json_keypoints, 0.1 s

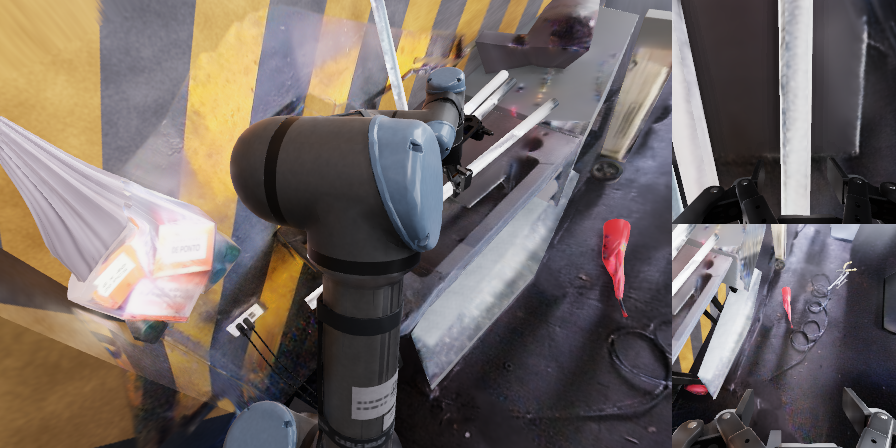R 376 -311 396, 46 -2 -89, 1 -100 3, 88. L 694 228 27, 0 0 -100, -37 -93 0, 66. Camera 72 8 736, 44 48 -76, 49 -84 -24
{"right": {"points": [320.8, -309.0, 502.4, 375.7, -257.4, 394.6, 377.0, -365.0, 397.5]}, "left": {"points": [693.7, 228.3, 146.7, 677.5, 187.9, 26.9, 709.7, 267.6, 26.5]}}

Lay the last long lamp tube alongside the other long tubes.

{"left": {"points": [693.6, 228.2, 142.8, 684.7, 206.2, 23.0, 702.0, 249.1, 22.7]}}
